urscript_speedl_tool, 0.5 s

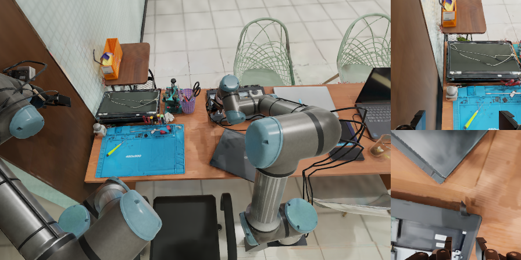R 93 975 729, -11 96 25, -95 -2 -30, 32. L -520 650 526, 1 88 47, 100 -2 2, 87. Camera 1070, -2 85 53, 100 2 0

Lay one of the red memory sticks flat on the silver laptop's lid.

speedl(in_tool([-0.027, 0.299, 0.012, -0.04, -0.17, -0.18]), a=5) # right
rq_move(159) # right
speedl(in_tool([0.000, 0.000, 0.000, 0.00, 0.00, 0.00]), a=5) # left
rq_move(0) # left
